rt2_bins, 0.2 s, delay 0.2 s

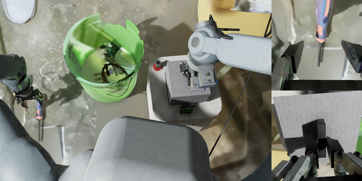R 438 -102 374, 11 3 -99, -26 97 0, 14. L 314 490 88, -18 -5 -98, 29 -96 -1, 61. Camera -5 9 1450, 32 5 -95, 16 -99 0

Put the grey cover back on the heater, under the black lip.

0 127 128 127 128 128 128 255 128 128 128 128 128 128 99
